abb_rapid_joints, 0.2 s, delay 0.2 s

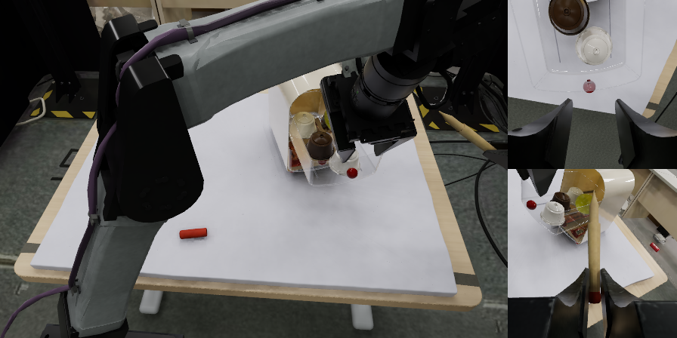R joints -20 55 15 43 -79 -21, 257 -227 196, 51 86 1, 79 -47 39, 11. L joints -59 119 124 -82 -25 -71, 256 -40 189, 46 5 -89, 23 -97 7, 46. Camera -116 73 557, 66 7 -75, 8 -100 -3
T_ROB_R: MoveAbsJ [-19.8,54.9,14.7,42.8,-79.2,-20.8], vmax, fine, tool0;
T_ROB_R: g_MoveTo 11.3;
T_ROB_L: MoveAbsJ [-59.1,119.3,123.7,-81.9,-24.8,-71.1], vmax, fine, tool0;
T_ROB_L: g_MoveTo 46.1;

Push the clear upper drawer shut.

T_ROB_R: g_MoveTo 0.0;
T_ROB_L: MoveAbsJ [-70.8,120.8,116.0,-83.0,-45.4,-89.1], vmax, fine, tool0;
T_ROB_L: g_MoveTo 45.0;
